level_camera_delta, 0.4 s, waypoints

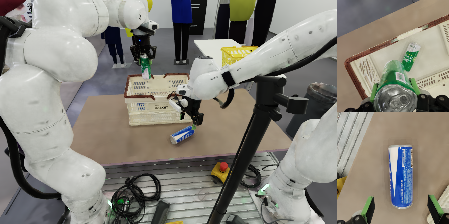R 102 580 615, -14 99 -10, -59 0 81, 88. L -125 361 880, 3 98 17, 99 0 -16, 54. Camera 674, 0 63 78, 100 -1 0

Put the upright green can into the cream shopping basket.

R480556490500503500500 L500589497500500500460
